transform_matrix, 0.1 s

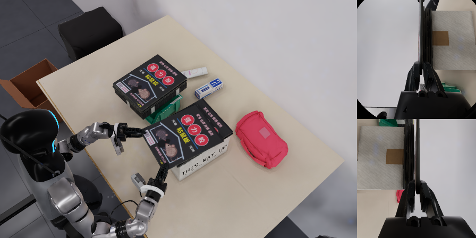R 318 -189 167, 82 57 -1, 2 0 100, 7. L 324 -31 167, 78 -62 -1, -1 1 -100, 7. Camera 90 -581 1151, 32 45 -84, 82 -58 0
right matrix: -0.568 0.016 0.823 0.318 0.823 0.001 0.568 -0.189 0.008 1.000 -0.014 0.167; gripper: 0.007
left matrix: -0.624 -0.008 0.781 0.324 -0.781 0.009 -0.624 -0.031 -0.002 -1.000 -0.011 0.167; gripper: 0.007

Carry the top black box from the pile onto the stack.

right matrix: -0.573 0.006 0.819 0.320 0.819 0.001 0.573 -0.173 0.003 1.000 -0.005 0.189; gripper: 0.000
left matrix: -0.612 -0.006 0.791 0.324 -0.791 0.007 -0.612 -0.015 -0.002 -1.000 -0.009 0.188; gripper: 0.000
